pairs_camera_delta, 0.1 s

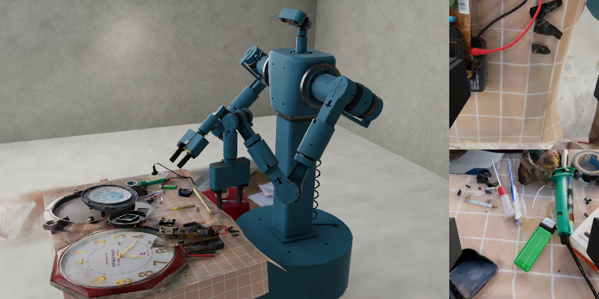R -209 55 2015, -64 76 -11, -49 -29 82, 72. L 17 188 1632, -1 94 35, 87 -17 47, 72. Camera 867, 0 -94 -34

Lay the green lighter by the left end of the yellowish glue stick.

R: position x=+0 y=+0 z=+0 | L: rotation rx=+0.0 ry=+0.1 rz=+0.1 grip=-1
